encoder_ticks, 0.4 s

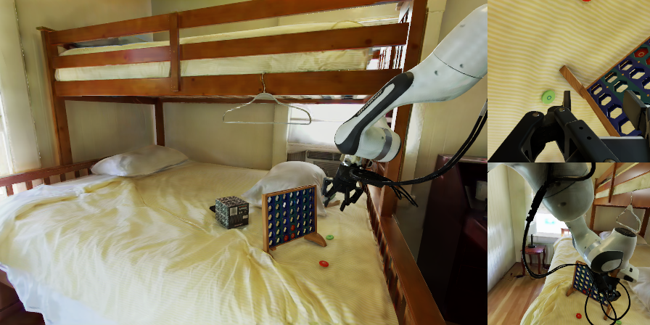R joints -21 11 -3 -128 21 150 9, 551 -220 189, 25 8 -96, 73 64 25, 57. Camera 181 592 522, 71 -67 -21, -68 -73 2
1807,2177,2018,591,2286,3759,2145,57

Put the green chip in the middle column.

1781,2294,1979,729,2312,3612,2313,57
